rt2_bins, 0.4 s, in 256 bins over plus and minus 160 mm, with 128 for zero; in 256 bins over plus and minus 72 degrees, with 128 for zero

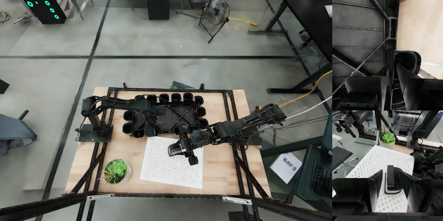R -137 -29 236, -21 76 -62, 96 27 1, 36. L 21 115 85, -20 -9 -98, -97 -9 21, 16. Camera -257 21 941, 43 1 -90, 2 -100 0

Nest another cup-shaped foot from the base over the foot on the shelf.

0 128 126 132 128 128 128 140 128 128 129 128 128 128 255
